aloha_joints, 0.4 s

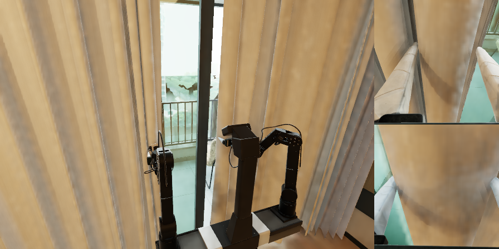R joints 45 91 -40 -58 -43 -3, 363 -144 454, 100 3 -1, 3 -100 0, 96. L joints -3 93 -17 -79 3 -1, 402 327 399, 100 3 0, 3 -100 0, 60. Camera -566 427 929, 89 -29 -34, -30 -95 0
[-0.055, 1.617, -0.300, -1.387, 0.057, -0.014, 0.61, 0.780, 1.590, -0.690, -1.005, -0.757, -0.046, 0.98]

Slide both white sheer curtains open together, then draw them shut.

[-0.439, 1.668, -0.364, -1.383, 0.389, 0.016, 0.54, 0.999, 1.896, -1.079, -0.966, -0.922, -0.093, 0.94]
